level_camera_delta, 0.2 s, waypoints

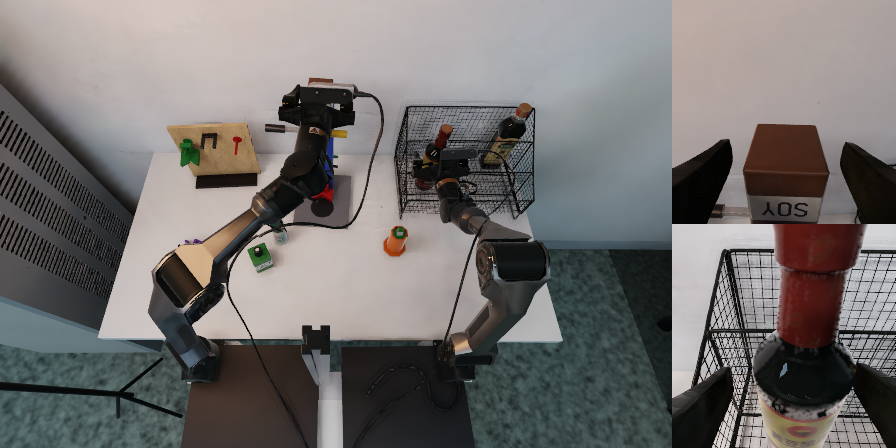R 281 782 609, -2 35 94, 100 -3 4, 91. L -22 523 563, 7 15 99, 100 1 -7, 80. Camera 965, 2 89 46, 100 -2 0

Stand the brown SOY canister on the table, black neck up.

R500500500500500500501 L501506506499500501496
